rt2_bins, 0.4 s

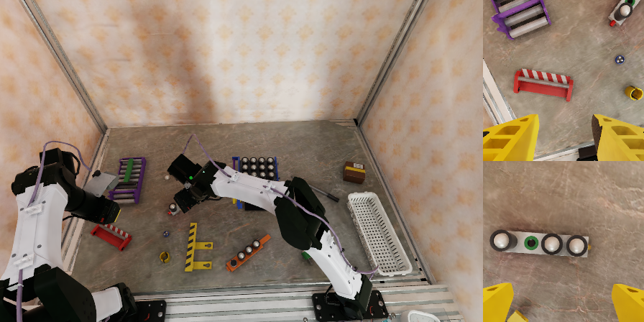R 334 137 87, 38 25 -89, 62 -78 5, 79. L 231 368 182, 25 -8 -97, -32 -95 0, 45. Camera -119 16 833, 62 -4 -78, -5 -100 2

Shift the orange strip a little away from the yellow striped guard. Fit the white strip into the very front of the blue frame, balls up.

0 131 129 120 133 128 122 36 127 127 128 127 128 127 132
